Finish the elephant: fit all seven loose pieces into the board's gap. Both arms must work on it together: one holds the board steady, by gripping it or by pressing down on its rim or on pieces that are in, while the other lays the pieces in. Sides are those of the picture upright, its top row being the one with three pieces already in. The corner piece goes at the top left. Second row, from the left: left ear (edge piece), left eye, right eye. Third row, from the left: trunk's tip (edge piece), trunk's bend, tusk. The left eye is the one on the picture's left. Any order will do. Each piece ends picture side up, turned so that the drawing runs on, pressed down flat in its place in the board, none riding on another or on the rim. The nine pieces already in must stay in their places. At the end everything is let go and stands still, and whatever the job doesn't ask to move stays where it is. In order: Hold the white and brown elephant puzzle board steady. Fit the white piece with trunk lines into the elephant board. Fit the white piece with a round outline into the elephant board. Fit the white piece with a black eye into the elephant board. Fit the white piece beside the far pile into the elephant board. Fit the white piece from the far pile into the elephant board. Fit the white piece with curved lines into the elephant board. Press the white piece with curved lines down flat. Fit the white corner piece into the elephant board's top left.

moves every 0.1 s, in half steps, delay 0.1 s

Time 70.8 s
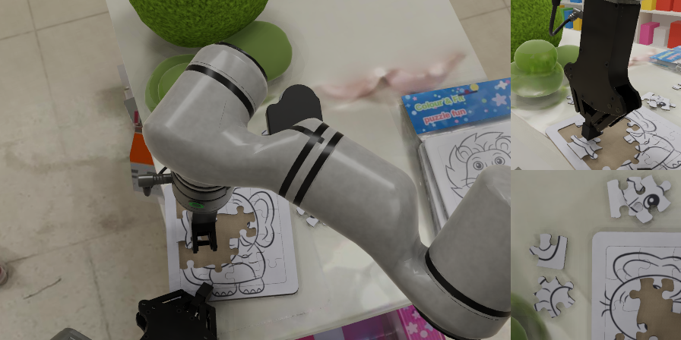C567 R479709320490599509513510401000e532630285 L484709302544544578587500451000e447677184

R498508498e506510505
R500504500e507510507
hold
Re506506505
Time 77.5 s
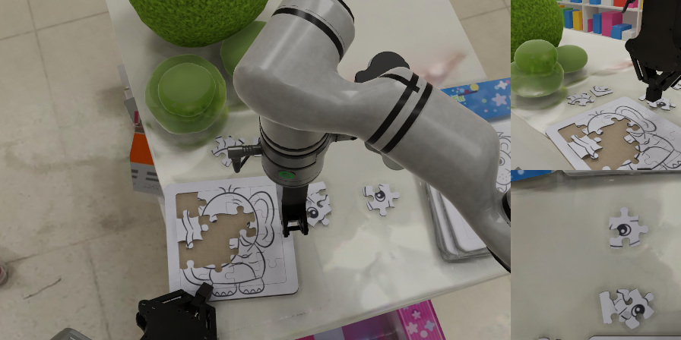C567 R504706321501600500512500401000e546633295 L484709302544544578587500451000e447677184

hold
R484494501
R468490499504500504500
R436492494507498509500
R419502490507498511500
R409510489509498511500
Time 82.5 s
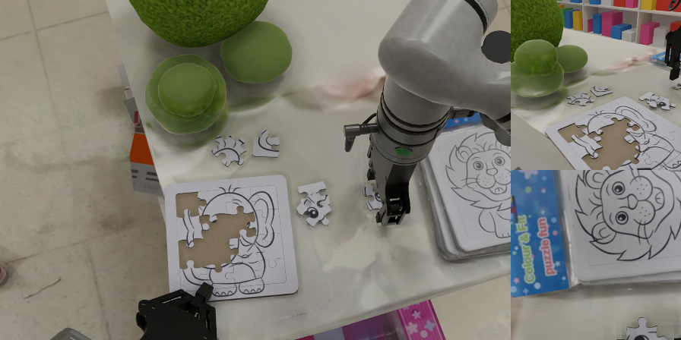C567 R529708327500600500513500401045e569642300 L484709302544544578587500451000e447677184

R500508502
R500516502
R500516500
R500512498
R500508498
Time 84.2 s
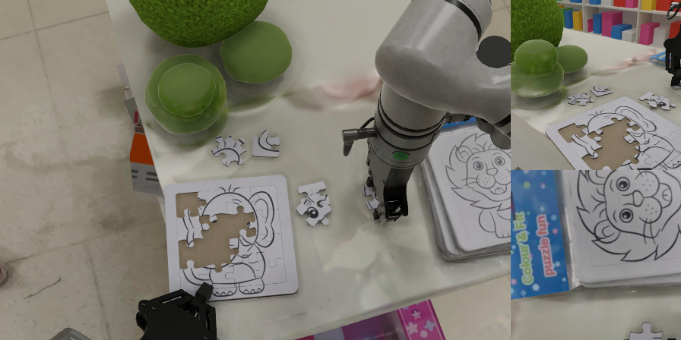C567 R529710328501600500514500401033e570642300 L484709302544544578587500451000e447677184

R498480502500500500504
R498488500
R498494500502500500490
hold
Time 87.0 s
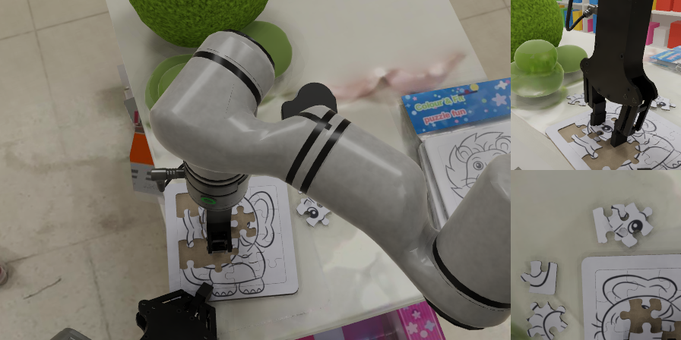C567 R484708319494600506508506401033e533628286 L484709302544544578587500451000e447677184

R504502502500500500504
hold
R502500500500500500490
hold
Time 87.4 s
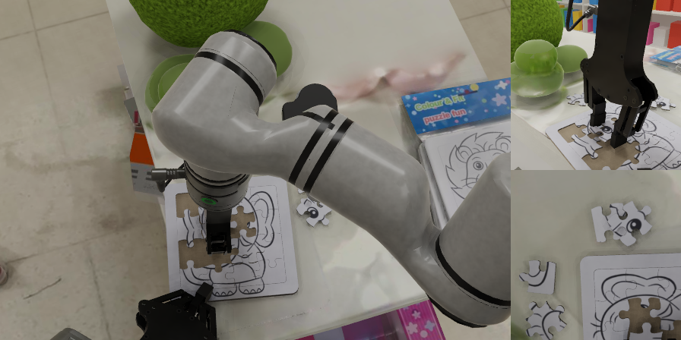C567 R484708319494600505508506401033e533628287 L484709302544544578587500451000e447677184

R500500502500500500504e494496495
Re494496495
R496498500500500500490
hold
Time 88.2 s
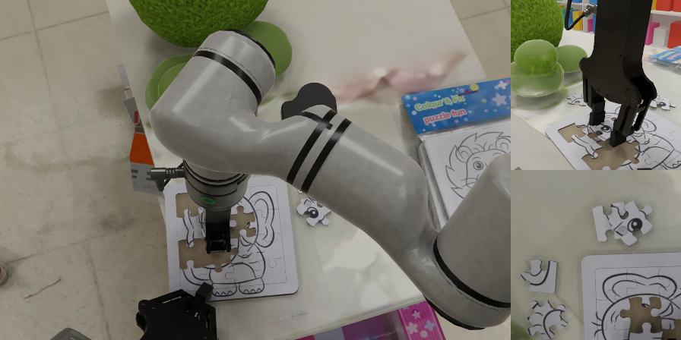C567 R484708319494600506508506401033e533628286 L484709302544544578587500451000e447677184

R502500500500500500504
hold
R500500500500500500490
hold
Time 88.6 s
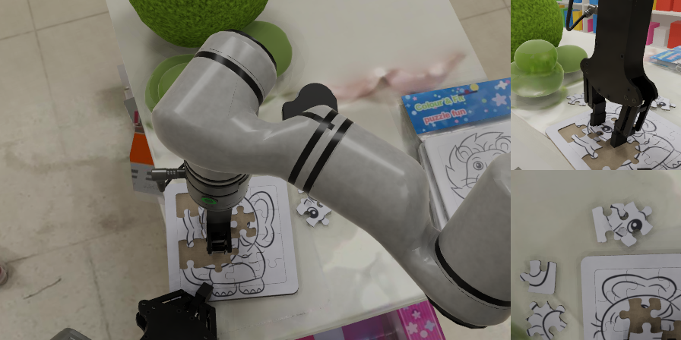C567 R485708319494600505508506401033e533628286 L484709302544544578587500451000e447677184

R500500500500500500504
hold
R498500500500500500490
R498502502
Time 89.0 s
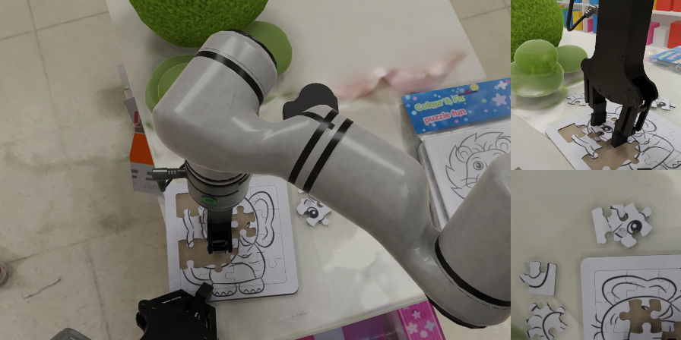C567 R485708319494600505508506400033e533628286 L484709302544544578587500451000e447677184

R498502502500496500504
hold
R498500500500500500490
hold
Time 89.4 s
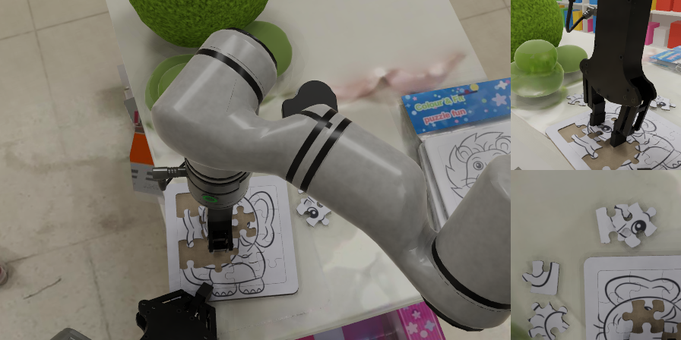C567 R485709319494600505509506401033e533628286 L484709302544544578587500451000e447677184

R498500498500500500504e504506504
Re506506505
R502502500500500500490
hold
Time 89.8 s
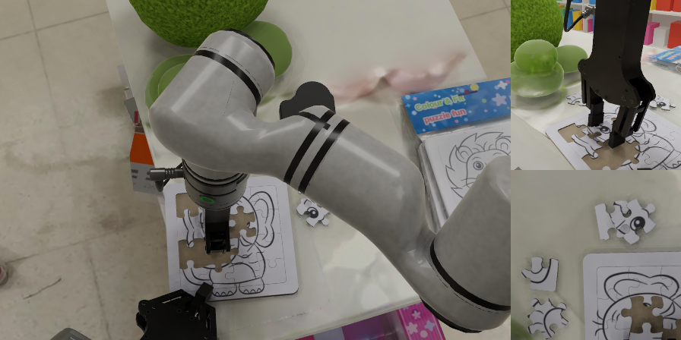C567 R484708319494600505510506401033e532627286 L484709302544544578587500451000e447677184

R504502500500500500504
hold
R502500502500500500490
hold
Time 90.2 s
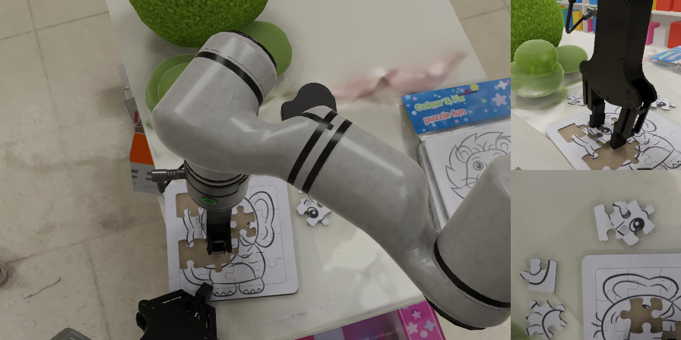C567 R485709319494600505509506401033e533628286 L484709302544544578587500451000e447677184

R496498500502500500504
hold
R502502500500500500490
hold
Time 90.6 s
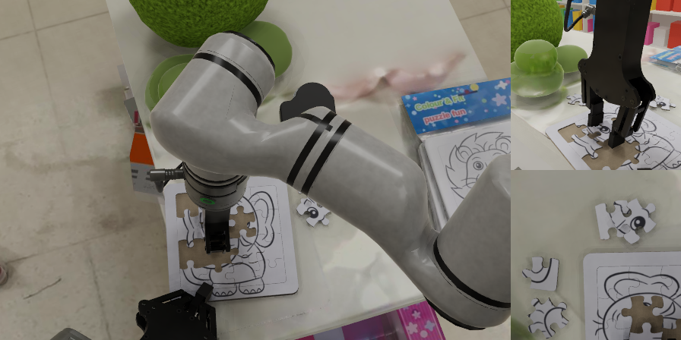C567 R484709319494600506509506401033e533628286 L484709302544544578587500451000e447677184

R502500500500500500504
hold
R500500500500500500490
hold
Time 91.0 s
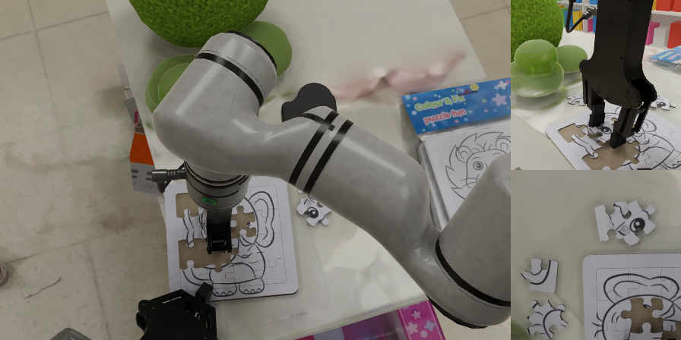C567 R484709319494600506509506401033e533629287 L484709302544544578587500451000e447677184

R498500500500500500504
hold
R498498500500500500490
hold
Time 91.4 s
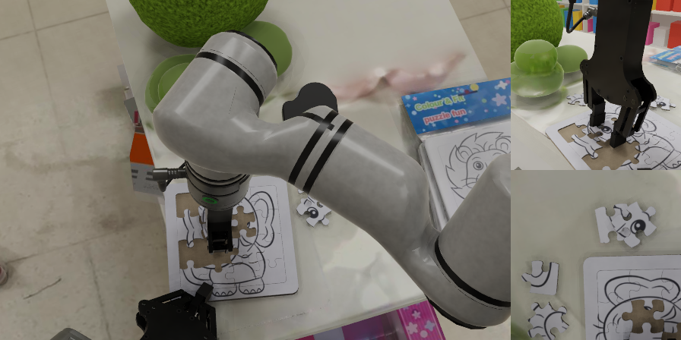C567 R485709319494600506509506401033e533628286 L484709302544544578587500451000e447677184

R498500500500500500504
hold
R498500498500500500490
hold
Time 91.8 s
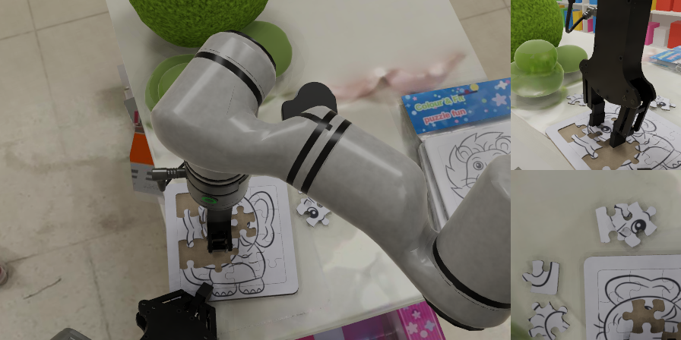C567 R484709319494600506509506401033e533628286 L484709302544544578587500451000e447677184

R500500500500500500504
hold
R502500500498500500490
R500500500500500500514
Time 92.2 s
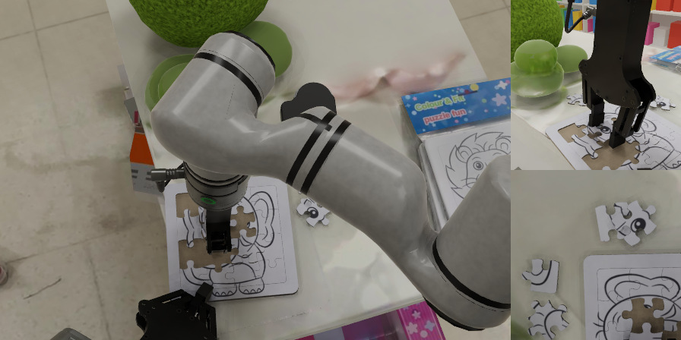C567 R484709319494600505509506401033e533628286 L484709302544544578587500451000e447677184

R498498500500500500507
hold
Re504504502
Re506506505
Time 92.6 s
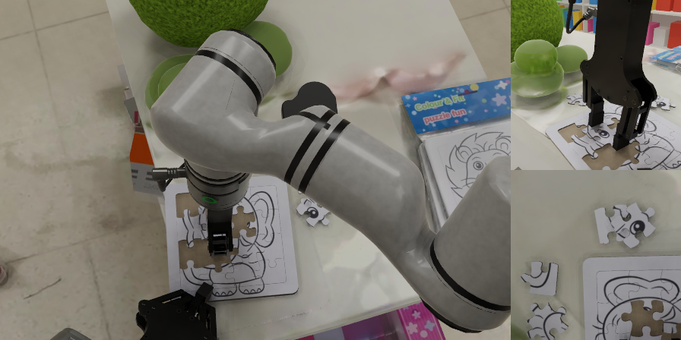C567 R485709319494600505509506401040e532627286 L484709302544544578587500451000e447677184

Re506506505
Re506506505
R500494500e507502507
R500486500e507500507
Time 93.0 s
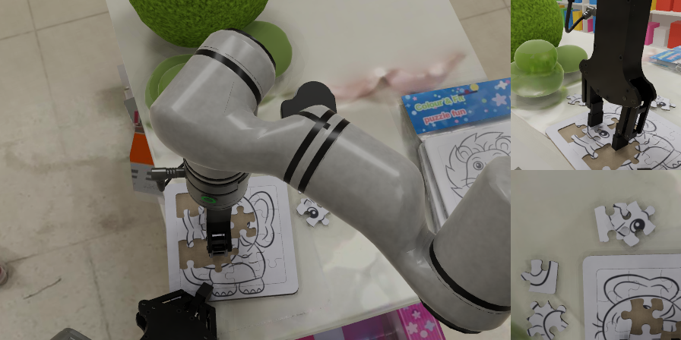C567 R484709319494600505509505401040e533627286 L484709302544544578587500451000e447677184

R518478506502502500500e526510523
R533476509500506498500e543520536
R571488517498510496509
R589494520499514494509
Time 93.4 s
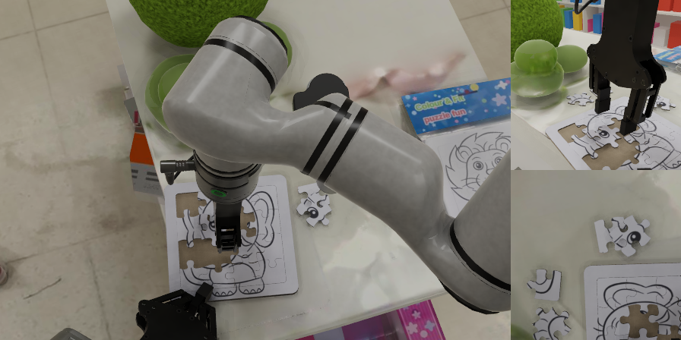C567 R488704319495600505507506400042e538629290 L484709302544544578587500451000e447677184

R602506524499514492505
R598508523499514494500
R575514517498510496500
R551520513498508496500
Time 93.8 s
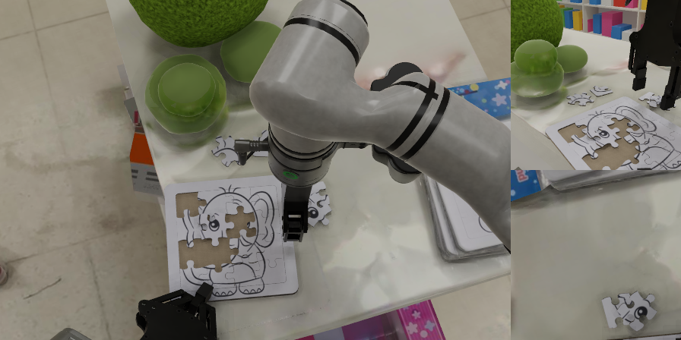C567 R506705323499600505499505400048e551636297 L484709302544544578587500451000e447677184

R524512506
R512504503
R504500502
R504500502
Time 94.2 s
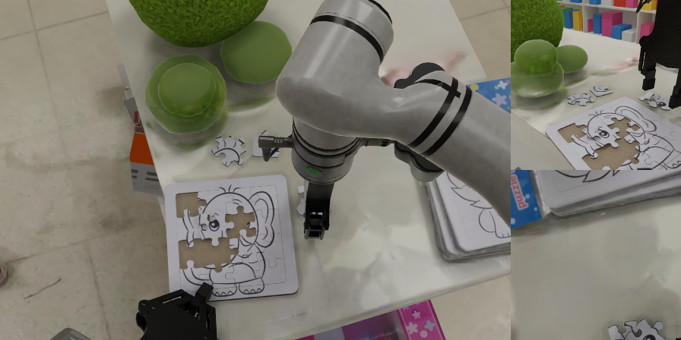C567 R511707324501600504497504400048e554638298 L484709302544544578587500451000e447677184

R504500502
hold
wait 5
R478496496502498502460
R458492494504496504460
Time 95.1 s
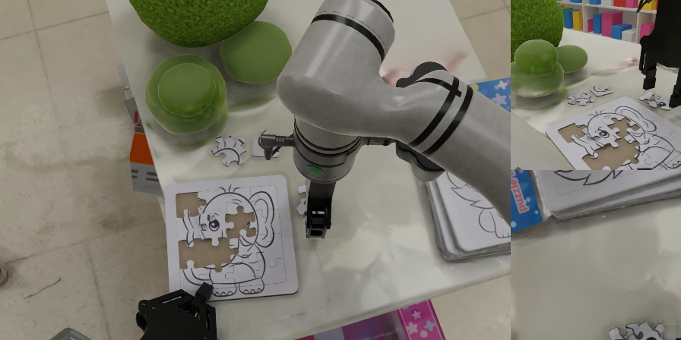C567 R511707324501600504496505400042e553638297 L484709302544544578587500451000e447677184

R417492486505490509474
R391496482505486511493
R380502477505484511500
R382506475505486511500
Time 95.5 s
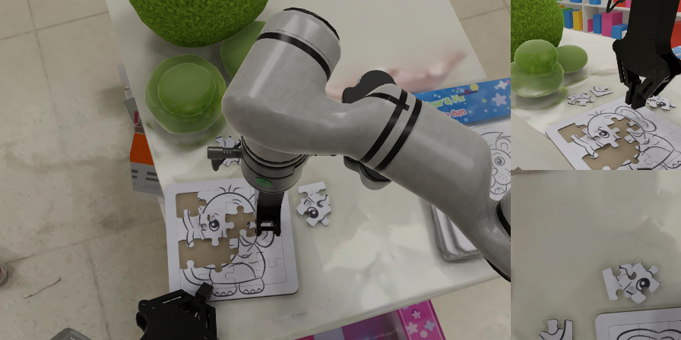C567 R494706322495600507502508400007e544634293 L484709302544544578587500451000e447677184

R410512480503488508500
R439514484501492506500
R470514493
R488512495
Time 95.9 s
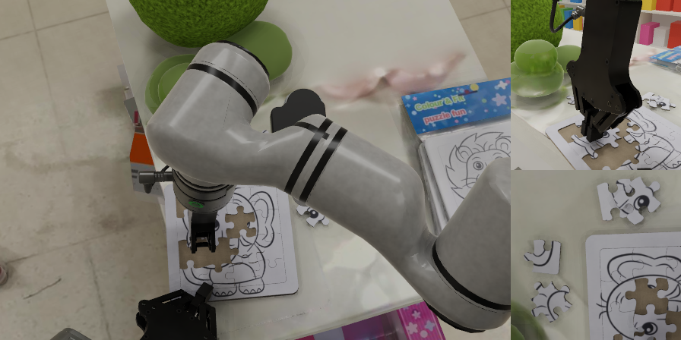C567 R479709320489599509508509401006e533629286 L484709302544544578587500451000e447677184

R496508498
R498504498
hold
hold
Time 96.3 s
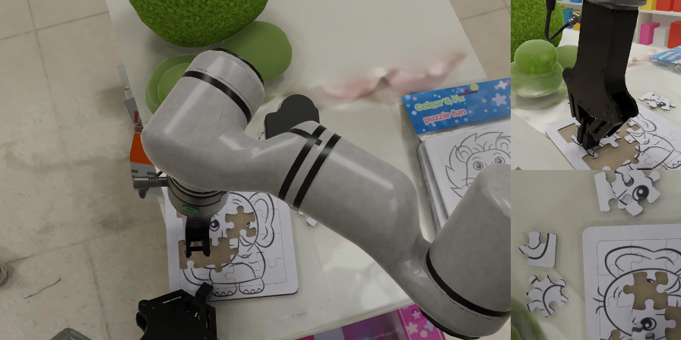C567 R478710319489599509508510401006e532629285 L484709302544544578587500451000e447677184

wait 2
R500502500
R502502500
R502502502
R504502502
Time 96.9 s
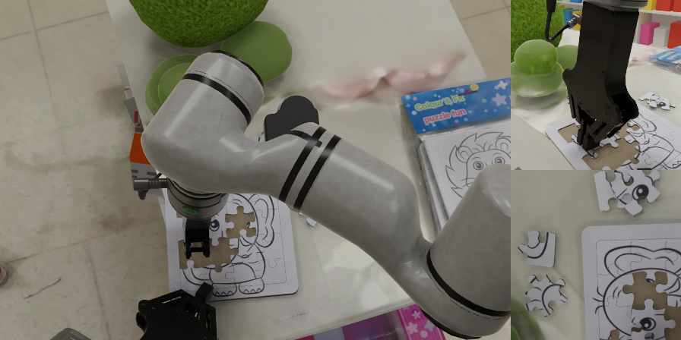C567 R478710319489599509509510401006e532630285 L484709302544544578587500451000e447677184

hold
R504500502
R504500502
R504500502
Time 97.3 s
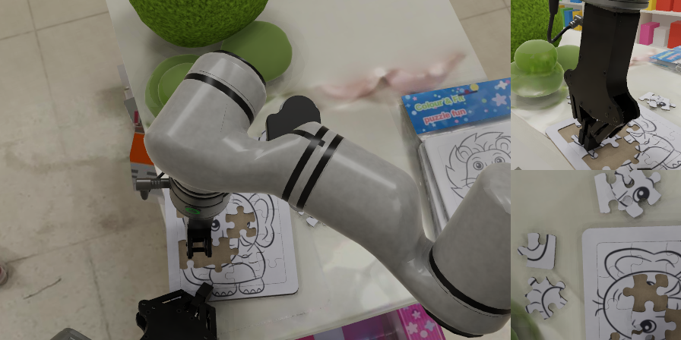C567 R478711319489599509509510401006e533630286 L484709302544544578587500451000e447677184

R504500502
R504498502
R502494502
R500490502
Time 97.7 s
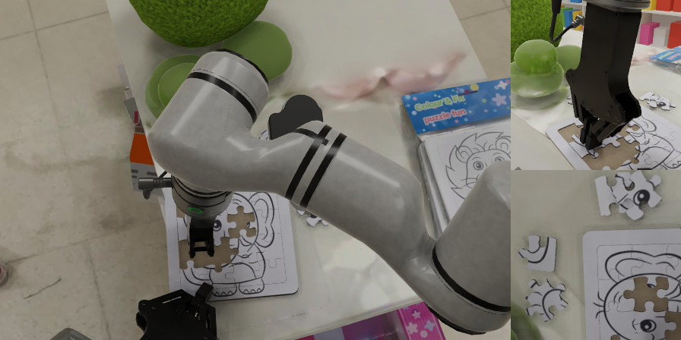C567 R479710319489599508509509401006e533631286 L484709302544544578587500451000e447677184

R500484500
R498478500
R496486500
R496494500
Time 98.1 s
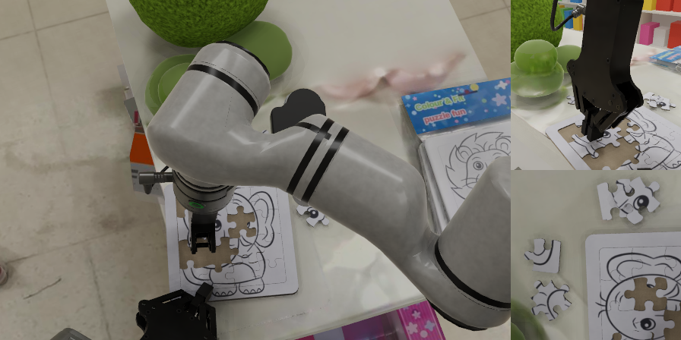C567 R480708320489599509508510401006e534630286 L484709302544544578587500451000e447677184

R496498500
R498498500
R496496498
R496498498
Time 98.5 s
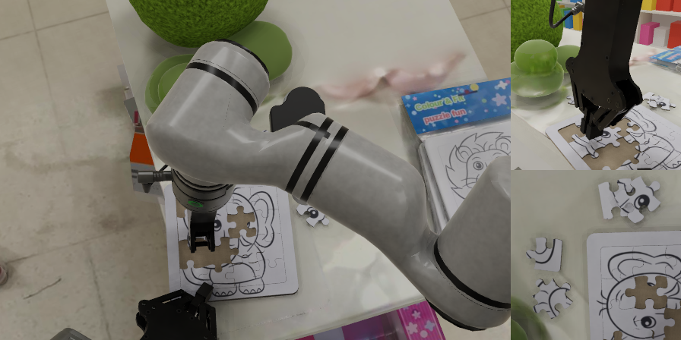C567 R479707320489599509509510401006e533629286 L484709302544544578587500451000e447677184

hold
hold
hold
hold
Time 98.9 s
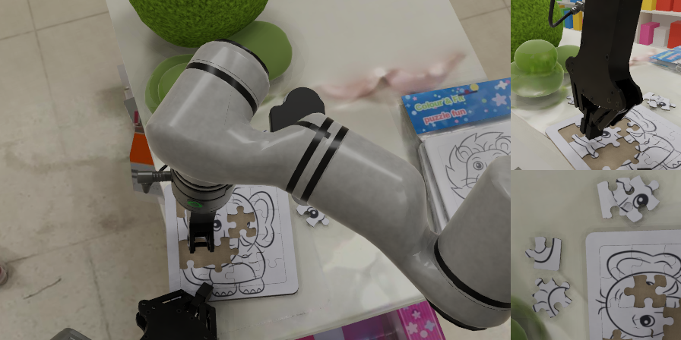C567 R479707319489599509509510401006e534629287 L484709302544544578587500451000e447677184

R510490501500480498530
R520480502498462498530
R539484508496434496519
R551492511497410494500
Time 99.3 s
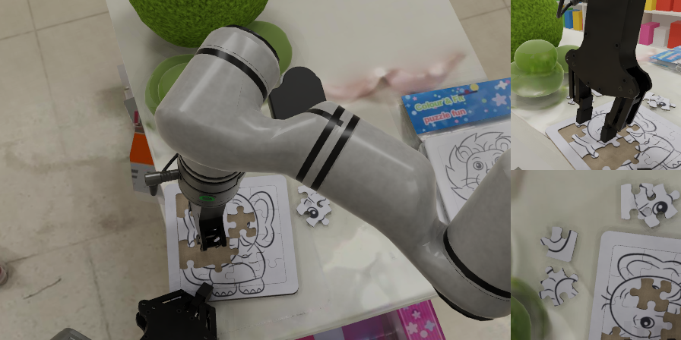C567 R482705319489599505532509406034e535628288 L484709302544544578587500451000e447677184

R559496512499406492500
R559498512499406490500
R557500509501404490500
R555498509503404492500
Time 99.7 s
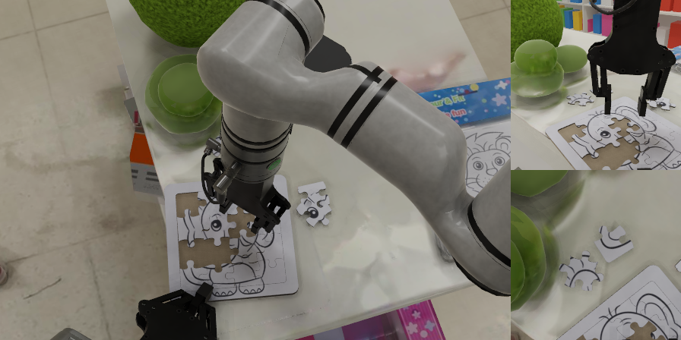C567 R493704321494600497588504453036e539627292 L484709302544544578587500451000e447677184

R557502509503404492500
R561502512505406492500
R559504510507402493500
R559510510507402495500
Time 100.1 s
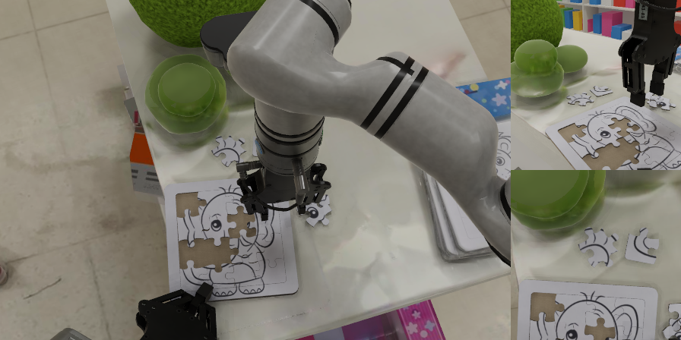C567 R504704323500600499596500527036e546630296 L484709302544544578587500451000e447677184

R546516506504430496500
R533520507504458498500
R518512504502480498500e514520501
R508504503e500512498
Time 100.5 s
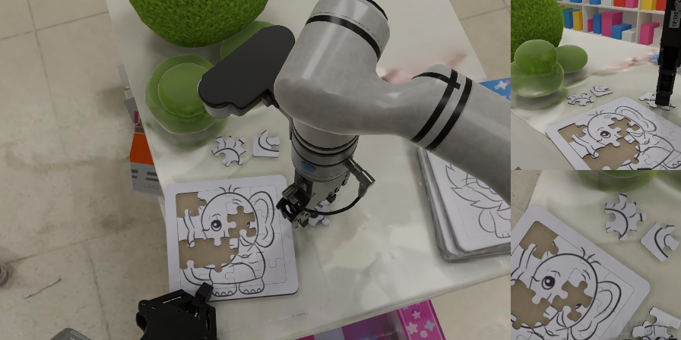C567 R511707324502600503574497567036e555635299 L484709302544544578587500451000e447677184

hold
hold
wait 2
R502508498
R500516498498500502500
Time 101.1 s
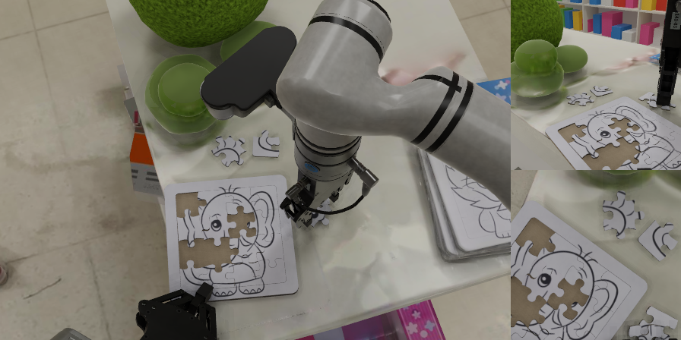C567 R512707324502600503573496568036e555636299 L484709302544544578587500451000e447677184

R500516500
R502512500
R500508500
R500506502
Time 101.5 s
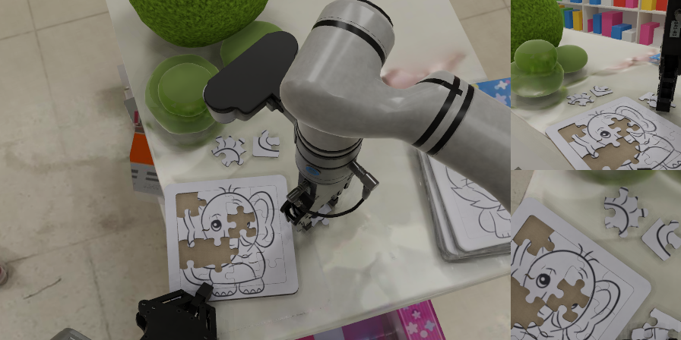C567 R512710324501600502573498568036e556637298 L484709302544544578587500451000e447677184

R502506502
R502504500
R502504500500500498483
R500502500500500498483
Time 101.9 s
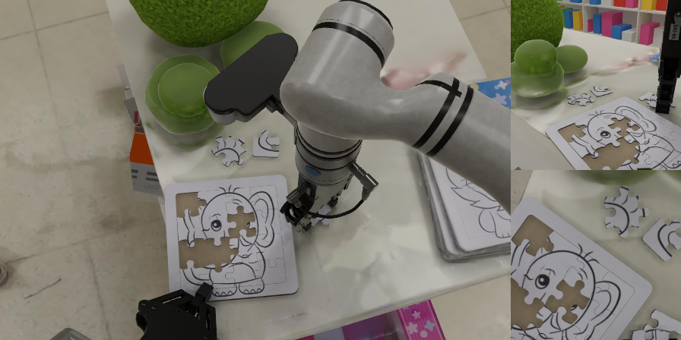C567 R512710324501600502573497568032e556638298 L484709302544544578587500451000e447677184

R498502500500498500489
R498502500500498500493
R500500500500500500493
R500500500500500500493
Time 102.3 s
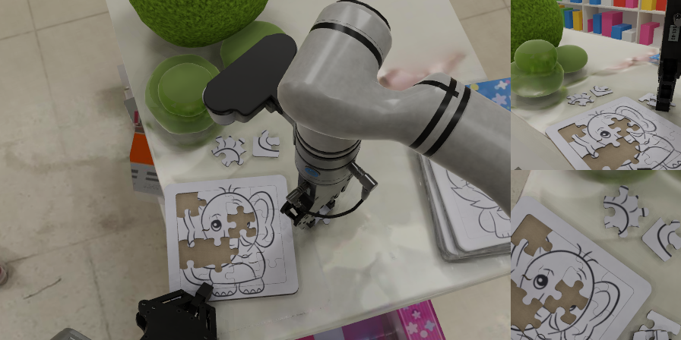C567 R512711324502600502573497568026e556638298 L484709302544544578587500451000e447677184

R500496500500500500504
R500490500
R500486500500500500490
R500482502
R500486500502500500504
R498492502
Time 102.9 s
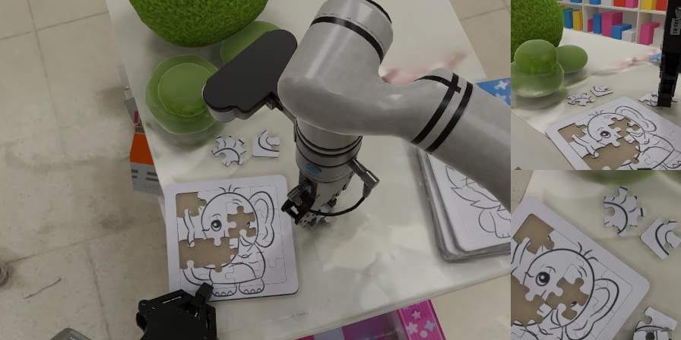C567 R512708324502600502573497568026e555637299 L484709302544544578587500451000e447677184

R500498502500500500490
hold
R500498502500500500504
hold
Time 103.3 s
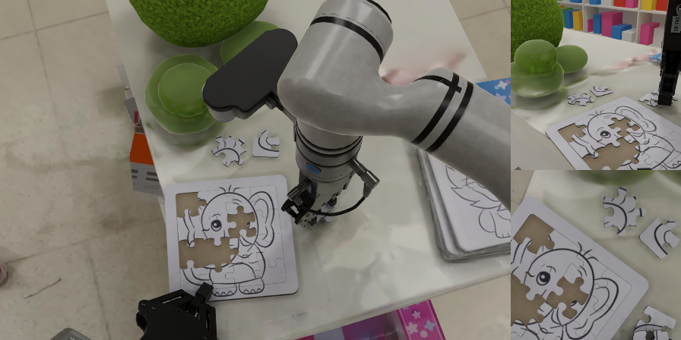C567 R512708324502600502573497568026e555636299 L484709302544544578587500451000e447677184

R498498500500500502490
R494488499500482500490
R492480499498464500504
R480486498498436500500
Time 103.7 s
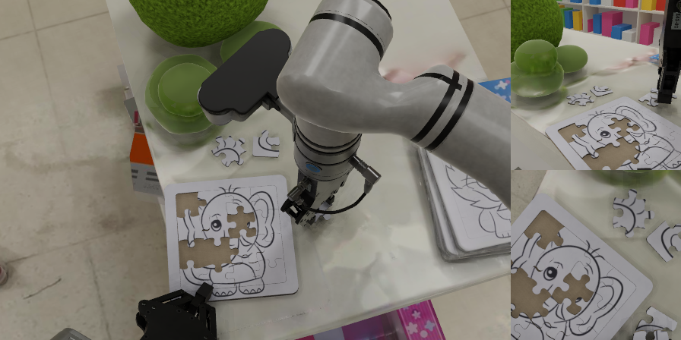C567 R511707324502600502566497575026e555635299 L484709302544544578587500451000e447677184

R476496498498412498490
R470500495498406498490
R469500493498408498504
R470500493500408498500
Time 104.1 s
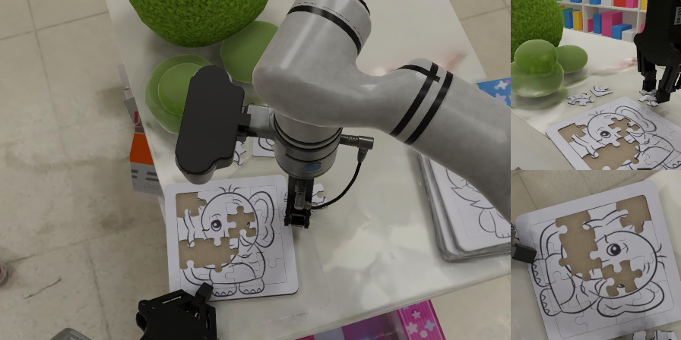C567 R506705324502600502506498600026e551631298 L484709302544544578587500451000e447677184

R470498493500406498500
R470500495500406496490
R468500495500408496504
R469500493502408496500
